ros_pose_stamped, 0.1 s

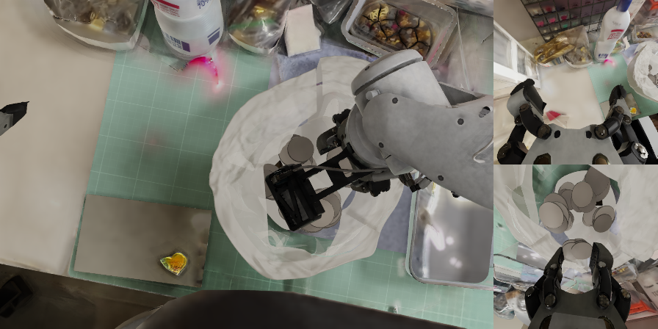R 376 -69 71, -5 10 -99, 79 62 2, 51. L 360 351 233, 80 -20 -56, -25 -97 0, 120. Camera 184 22 1030, 17 3 -98, 19 -98 0
right_pose: {position: {x: 0.3764, y: -0.0685, z: 0.0711}, orientation: {x: -0.437, y: -0.897, z: -0.034, w: 0.047}}
right_gripper: {position: 0.0506}
left_pose: {position: {x: 0.3596, y: 0.3513, z: 0.2329}, orientation: {x: 0.876, y: -0.113, z: 0.465, w: 0.057}}
left_gripper: {position: 0.1202}

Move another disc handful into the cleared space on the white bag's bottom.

right_pose: {position: {x: 0.3765, y: -0.0752, z: 0.0530}, orientation: {x: -0.422, y: -0.905, z: -0.030, w: 0.050}}
right_gripper: {position: 0.0443}
